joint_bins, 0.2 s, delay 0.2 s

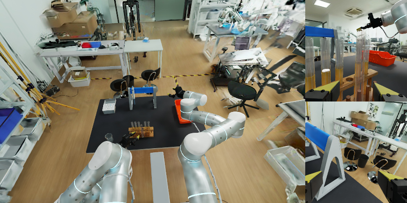R joints -83 66 -26 108 -1 97 -21, 939 -240 271, 73 58 -36, 66 -73 16, 85. L joints 53 121 54 136 29 87 49, 551 131 126, 69 -70 -17, -71 -70 0, 46. Camera -112 23 1243, 69 -5 -72, -8 -100 -1

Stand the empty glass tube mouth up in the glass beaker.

128 128 128 128 128 128 128 255 122 123 128 126 129 134 128 137
